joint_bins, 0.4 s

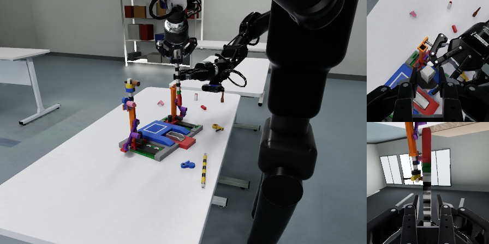R joints 60 -24 -14 82 84 39 -11, 391 39 236, 39 92 1, -92 39 11, 31. L joints -118 33 34 -94 67 -18 -19, 400 42 299, 26 -60 -76, -89 -46 7, 30. Camera 28 912 470, 34 -85 -40, -93 -37 0

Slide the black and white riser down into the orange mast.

126 116 126 135 126 132 124 93 128 128 128 128 128 128 128 0
